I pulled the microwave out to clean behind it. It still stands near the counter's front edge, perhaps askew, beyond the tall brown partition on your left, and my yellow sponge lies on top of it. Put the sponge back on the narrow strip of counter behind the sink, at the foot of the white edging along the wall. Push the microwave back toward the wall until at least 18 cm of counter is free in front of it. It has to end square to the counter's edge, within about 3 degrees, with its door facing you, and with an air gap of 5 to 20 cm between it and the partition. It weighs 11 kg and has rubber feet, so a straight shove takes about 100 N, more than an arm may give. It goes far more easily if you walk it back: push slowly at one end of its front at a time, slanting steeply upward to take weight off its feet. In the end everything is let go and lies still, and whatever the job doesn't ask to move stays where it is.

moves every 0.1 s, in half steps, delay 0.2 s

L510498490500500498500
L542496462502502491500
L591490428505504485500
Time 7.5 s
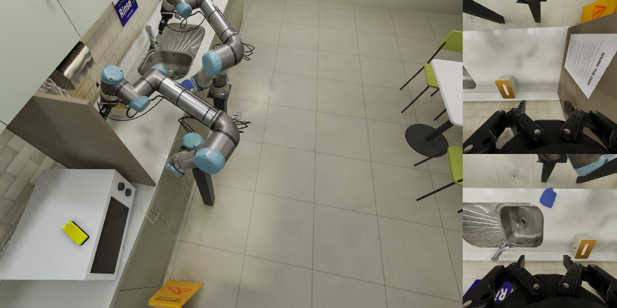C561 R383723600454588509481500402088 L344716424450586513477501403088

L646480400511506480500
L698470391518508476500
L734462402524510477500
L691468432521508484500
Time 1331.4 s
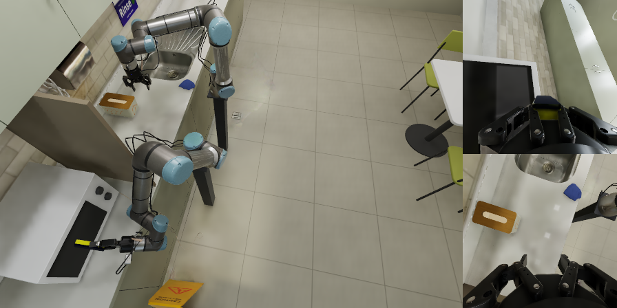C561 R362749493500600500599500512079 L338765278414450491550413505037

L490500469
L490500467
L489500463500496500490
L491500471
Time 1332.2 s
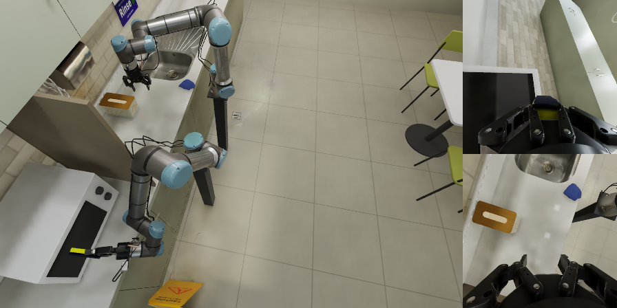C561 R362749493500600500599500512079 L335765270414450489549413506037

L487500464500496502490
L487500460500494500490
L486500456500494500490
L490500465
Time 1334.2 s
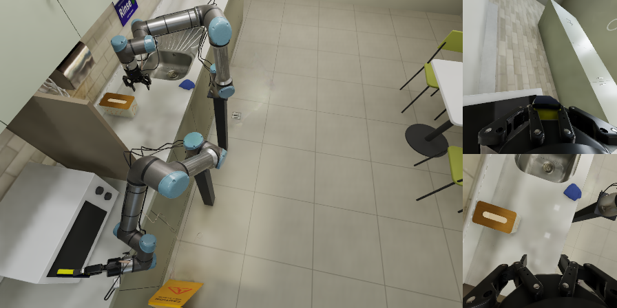C561 R362749493500600500599500512079 L329766250416449482550414510037

L486500488
L486500488
L488502492500498500490
L488502492
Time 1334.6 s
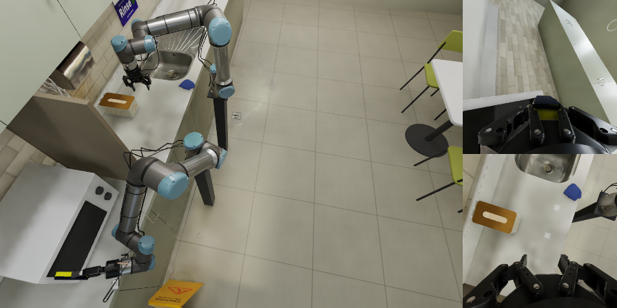C561 R362749493500600500599500512079 L328766249416449481550414511037

L489502494
L489500496
L489500498
L489500498
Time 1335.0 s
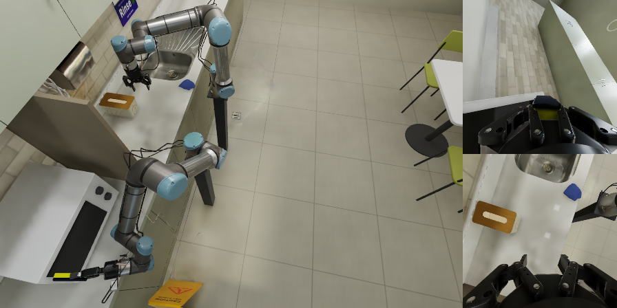C561 R362749493500600500599500512079 L326767247416449481550414511037

L489500498
L489500498
L491500498
L491500498
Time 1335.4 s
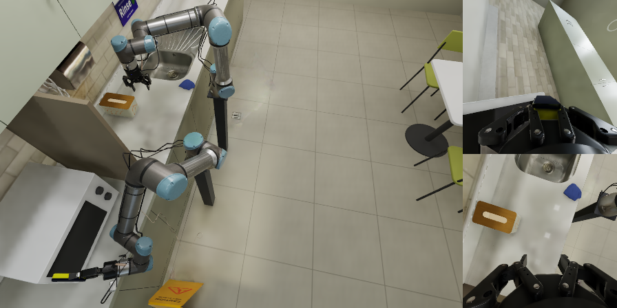C561 R362749493500600500599500512079 L326767247416449480550414511037

L491500498
L491500498
L491500498500498500490
L491500498
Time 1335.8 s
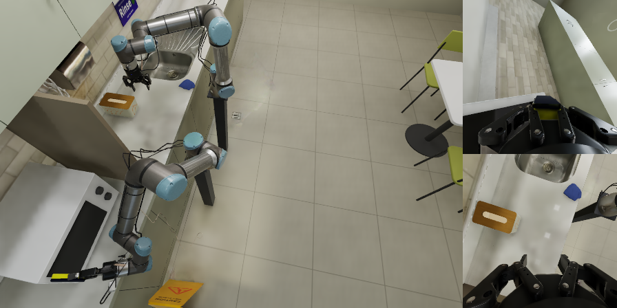C561 R362749493500600500599500512079 L325767247416449480550414511037

L491500498
L492500499
L494500499
L496500501
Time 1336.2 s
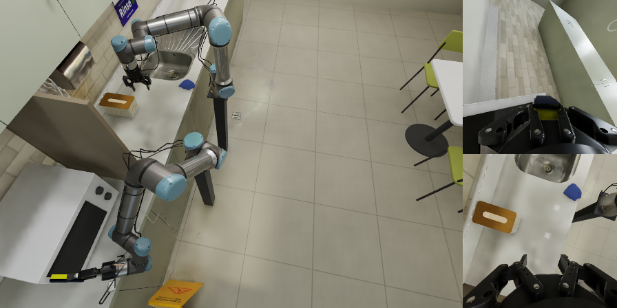C561 R362749493500600500599500512079 L324767246416449480549414511037

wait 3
L496500501
L494502499
L492502499500502500490
L492502499
L492502499500504500490
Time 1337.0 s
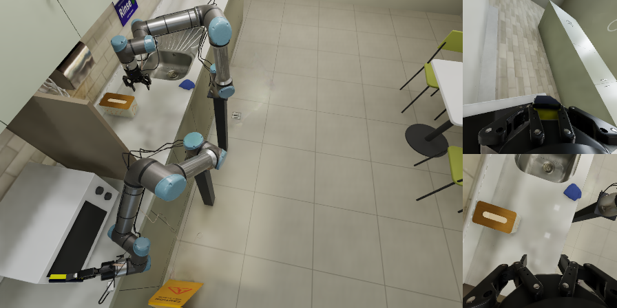C561 R362749493500600500599500512079 L323767246416449480549414511036

L492502499
L492500501
L492498501
L492498501
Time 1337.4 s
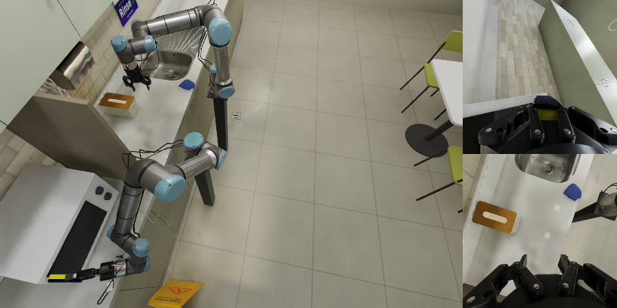C561 R362749493500600500599500512079 L322767246416449480550414511036

L492498501
L492498501
L492498501
L492498501
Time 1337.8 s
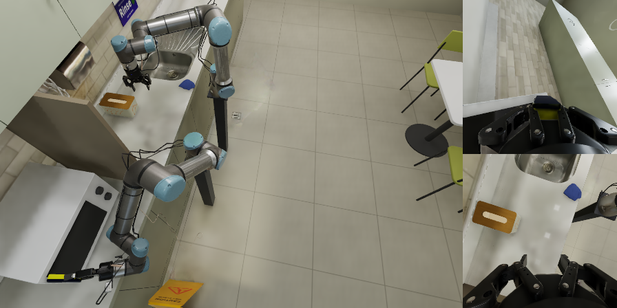C561 R362749493500600500599500512079 L321767246416449481550414511036

L492498501
L492498501
L494498501
L494496503
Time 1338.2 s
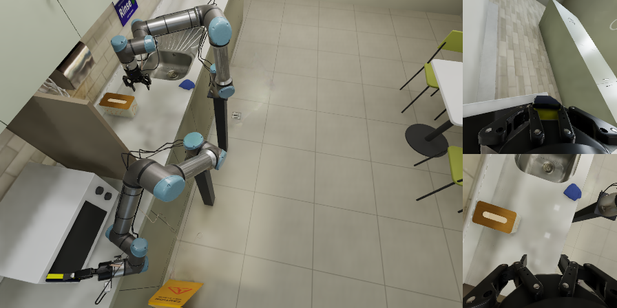C561 R362749493500600500599500512079 L320767247416449481550414511036

L492496503
L492496503
L491496504
L491496506
L491494506
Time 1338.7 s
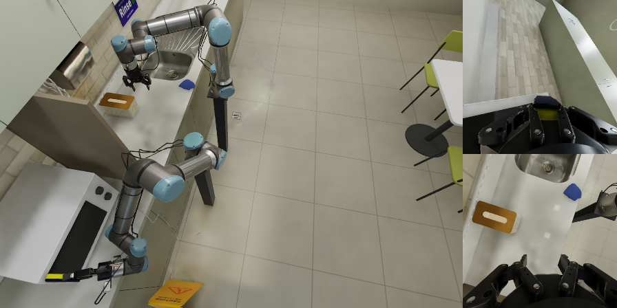C561 R362749493500600500599500512079 L319767247416449481550414511036

L491494506
L491494506
L491494506
L491494506
L491494506
L491494506
L491494506
L491494508
L491494508
L491494508
L491494508
L491494506
L489492506
L487492506
L487490508
L485490509
L483490509
L483488509
L481488510498504500490
L479486510
L479486508
L477486510
L475486509
L475484509
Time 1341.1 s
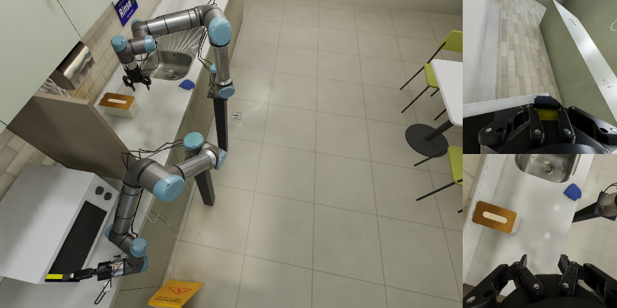C561 R362749493500600500599500512079 L319767246416450480549414510036

L475484509
L475484509
L473484509
L473486509
L475486509
L475486509
L475486509
L475486509
L475488507
L475488507
L479490508
L483492507
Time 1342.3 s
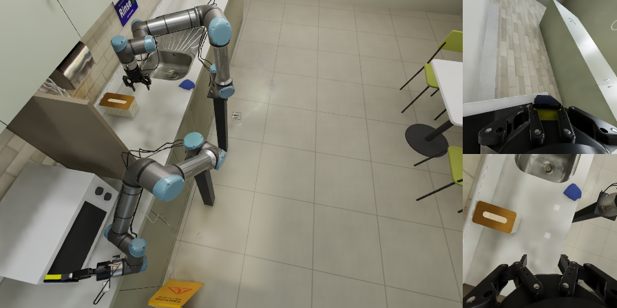C561 R362749493500600500599500512079 L318766247416450481549414510037

L483492507
L483492507
L483492507
L483492507
L483492507
L485492507
L483492507
L483492507
L483492507
L483490507
L483490507
L483490507
L483488507
L481488506
L481486506
L481484506
L483484505
L481484506
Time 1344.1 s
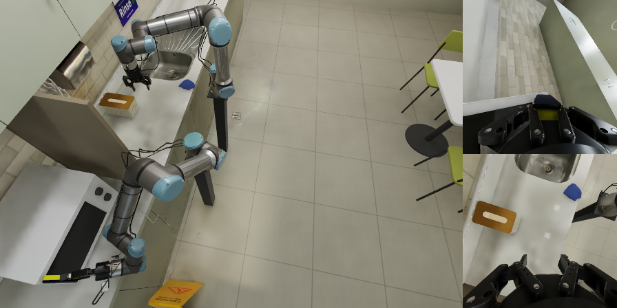C561 R362749493500600500599500512079 L318766246416450481549414510037

L480482504498504500490
L480482504
L480482504
L481482506
L481482506
L481484506
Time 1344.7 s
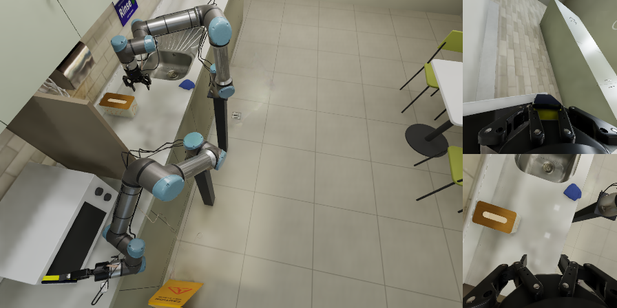C561 R362749493500600500599500512079 L317765246416450481549413510037

L481484506
L483484505
L481484506
L481486506
L483486505
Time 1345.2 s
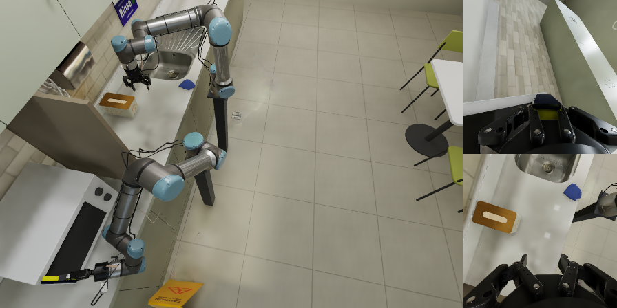C561 R362749493500600500599500512079 L317765246415450481549413509037

L483488507
L483490507
L483490507
L483490507
L483490507
L485490507
L485490509
L485490509
L485490509
L485490507
L485490507
L485490507
L485488507
L483488507
L483486505
L483486505
L481484506498504502490
L481484506
L481484506
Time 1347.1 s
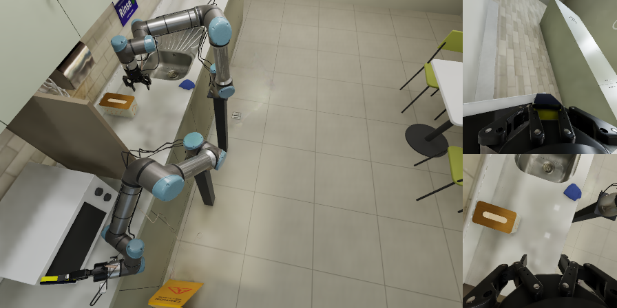C561 R362749493500600500599500512079 L317764246416450481549413509037

L480482504
L480484504
L481486506
L481488506
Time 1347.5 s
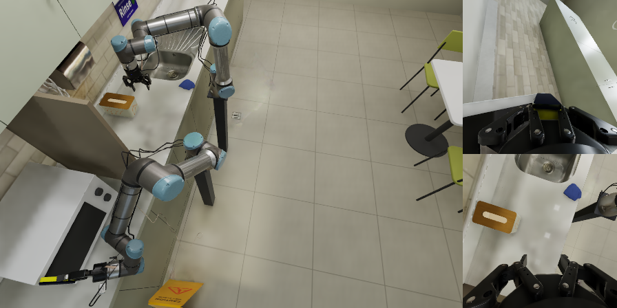C561 R362749493500600500599500512079 L316763245416449482550414509037

L481488506
L479486506
L479486506
L481488506
L481488506
L481488506
L481488506
L481488506
L481490508
L483490507
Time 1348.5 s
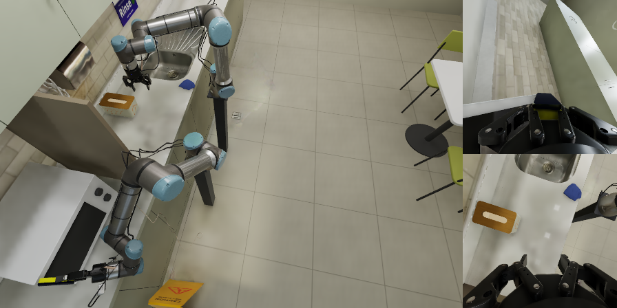C561 R362749493500600500599500512079 L316762245416449482550414509037

L483490507
L483490507
L483490507
L483492507
L483492507
L485492507
L485492507
L483492507
L485492507
L497494507
L509494506
L520496507
L531496504
L542494505500502500490
L548492505502504500490
L543482510508508497490
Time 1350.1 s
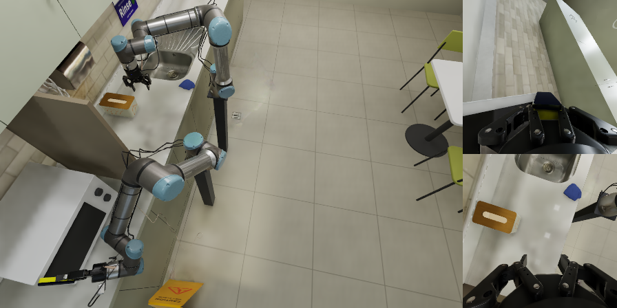C561 R362749493500600500599500512079 L317762246416449483550414509037

L537474516511512496490
L530466519517514495490
L524462520521516494490
L520458521524516496490
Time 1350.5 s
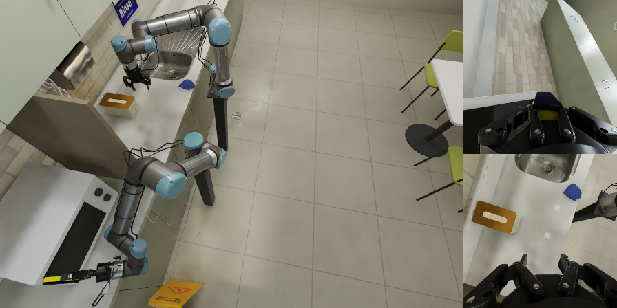C561 R362749493500600500599500512079 L322761247415450484550413505037

L518456519526516495490
L516454521528516495490
L514454522530518495490
L513456524533518492490
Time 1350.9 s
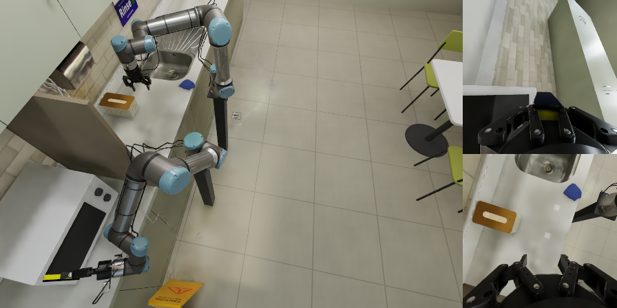C561 R362749493500600500599500512079 L324756249413454485548412494037

L513456526537520491490
L511462528541520490490
L510468531545522490490
L505480530547522489490
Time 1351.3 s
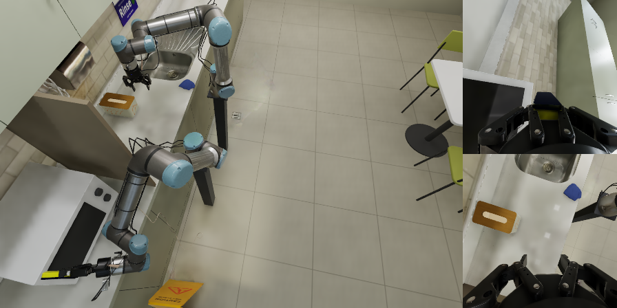C561 R362749493500600500599500512079 L325751252410458486544413478037

L503490530549522489490
L499494529549520489490
L495496527549520489490
L491494526549520489490
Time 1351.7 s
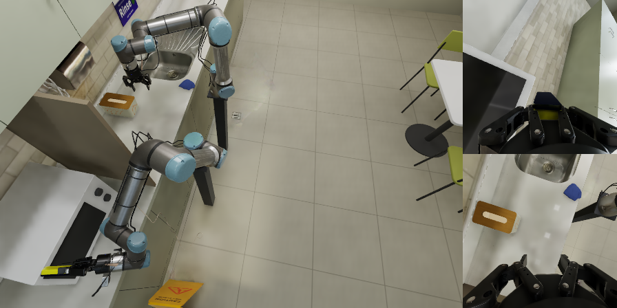C561 R362749493500600500599500512079 L325749255407465487537417458037

L487490527549520489490
L485488529551520489490
L483486530551520489490
L481482530551520489490
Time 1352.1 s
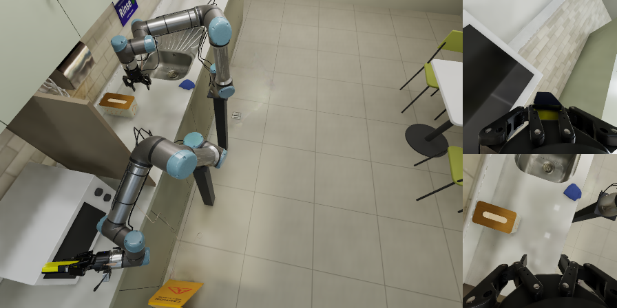C561 R362749493500600500599500512079 L325749258405471487530425441037

L479480530551520489490
L478476533551518489490
L476474533551518489490
L476474533548516487490
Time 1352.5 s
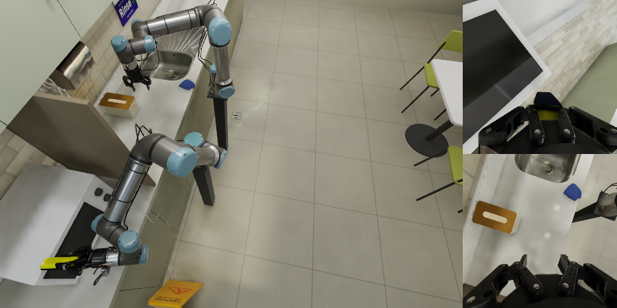C561 R362749493500600500599500512079 L322748261403479490520441422037

L474472535548516487490
L474474535546514485490
L472474536546512485490
L470476534542510484490
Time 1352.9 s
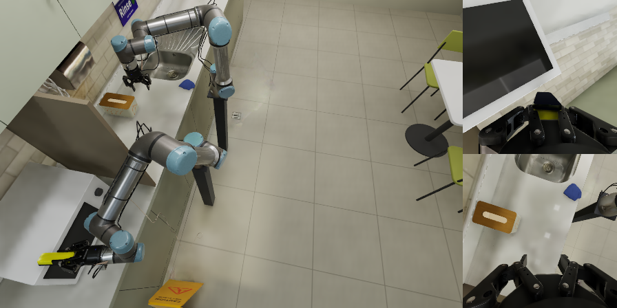C561 R362749493500600500599500512079 L319746265401486493512457410037

L467480530540510483490
L462486527536508483490
L460490524532506484490
L457500520530504484490
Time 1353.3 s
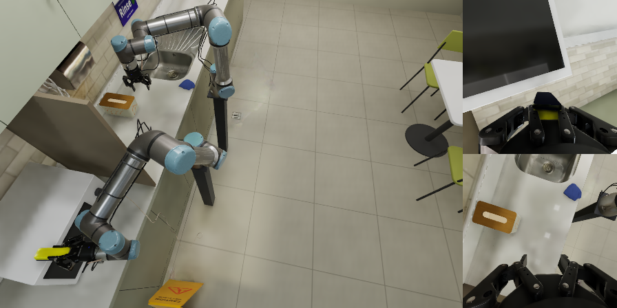C561 R362749493500600500599500512079 L316744269400493496506472404037

L457504518526504485490
L468504512518502489490
L469506510517502491490
L471508509515502491490
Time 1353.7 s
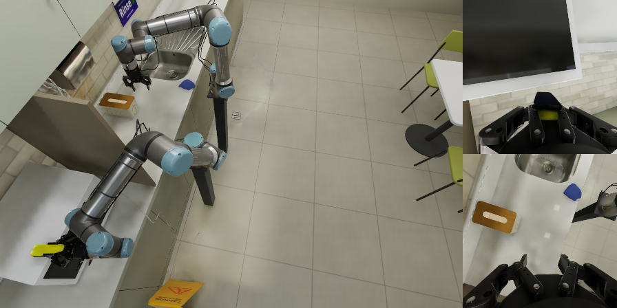C561 R362749493500600500599500512079 L310743272400501498502486401037

L473508507513502492490
L473508507513502492490
L473508507511502492490
L475508507511500492490
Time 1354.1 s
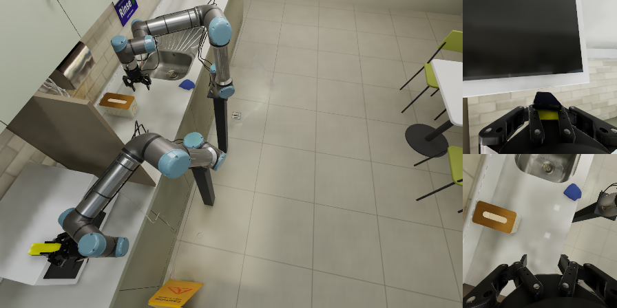C561 R362749493500600500599500512079 L306744273400505499501492400037

L479508506509500494490
L480508504507500495490
L482508503507500495490
L482508503507500495490
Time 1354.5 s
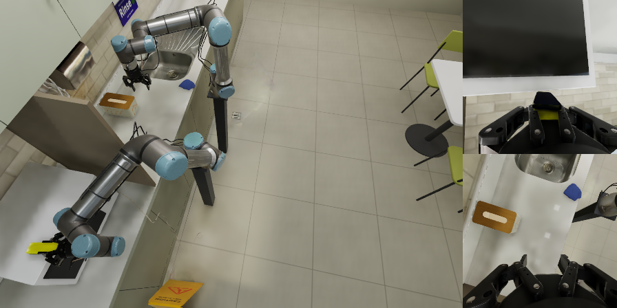C561 R362749493500600500599500512079 L303745274400508500500496400037

L484508503505500495490
L486508503505500495490
L488506502
L490506500
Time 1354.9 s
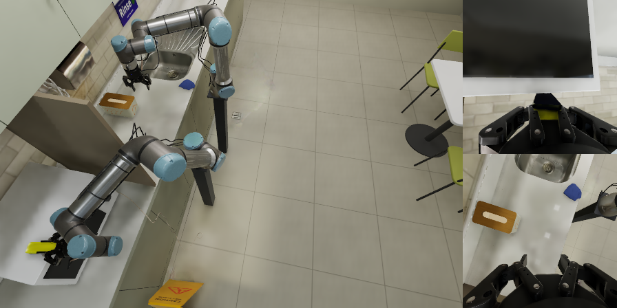C561 R362749493500600500599500512079 L301746274401510500500499400036

L490506500
L492506499
L494506499502500498490
L494506499
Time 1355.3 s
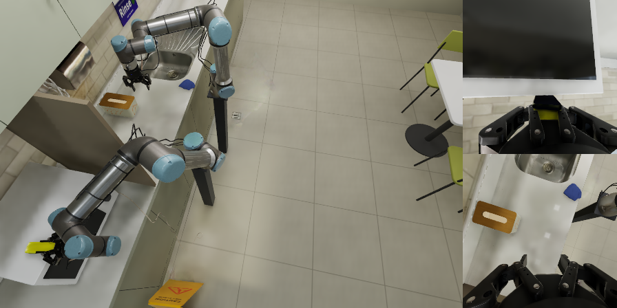C561 R362749493500600500599500512079 L300746274401512500500500400036

L494506499
L494506499
L496504499
L496504499500500498490
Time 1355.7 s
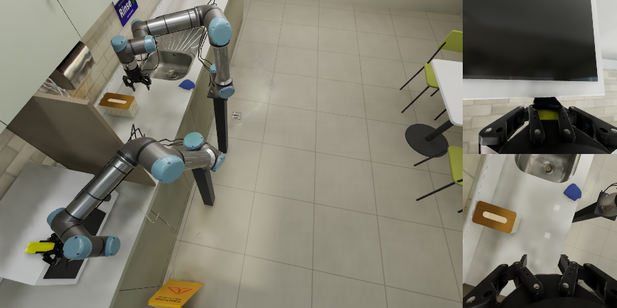C561 R362749493500600500599500512079 L299747274401512500500501400036

L496504499
L496506499
L494506499
L494506499500500498490
